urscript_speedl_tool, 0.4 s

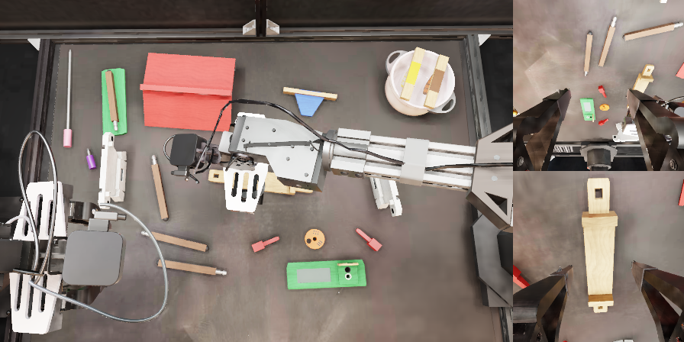R -20 651 128, -2 100 0, 11 0 99, 59. L -203 492 -4, 32 95 0, 0 0 100, 58. Camera 705, -1 98 20, 100 1 0

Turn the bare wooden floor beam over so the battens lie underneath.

speedl(in_tool([-0.005, -0.001, 0.038, 0.01, -0.02, 0.00]), a=5) # right
rq_move(0) # right
speedl(in_tool([0.000, 0.000, 0.000, 0.00, 0.00, 0.00]), a=5) # left
rq_move(3) # left
